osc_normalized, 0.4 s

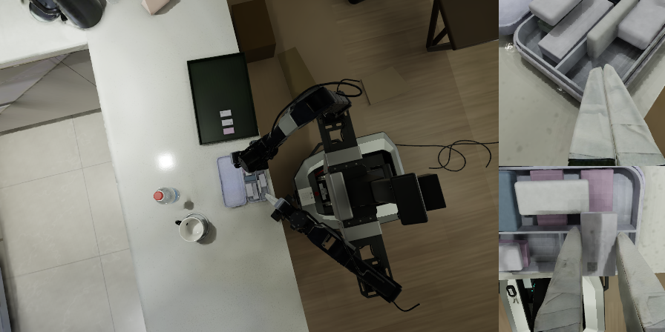R 345 -219 47, 26 -2 -96, -4 -100 1, 21. L 315 -58 21, 57 -72 -40, -79 -62 0, 0. Camera 389 -92 1234, -2 -9 -100, -97 23 0

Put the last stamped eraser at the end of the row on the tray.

[0.085, -0.351, 0.055, -0.002, -0.035, -0.009, 0.71, -0.002, -0.001, 0.002, -0.001, -0.003, 0.000, 1.00]
